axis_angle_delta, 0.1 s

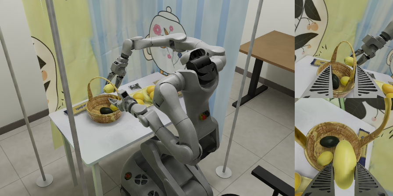R 624 123 155, 9 47 -88, 91 32 26, 64. L 410 226 244, 97 -12 -22, -6 -96 29, 70. Camera -853 1010 1237, 64 -53 -56, -64 -77 0

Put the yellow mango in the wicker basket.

right position: -0.4 2.8 -0.7; rotation: 0.27 0.44 -0.85 14.6; gripper: 5.8
left position: 0.0 0.0 0.0; rotation: 0.83 0.56 0.01 0.1; gripper: 7.0
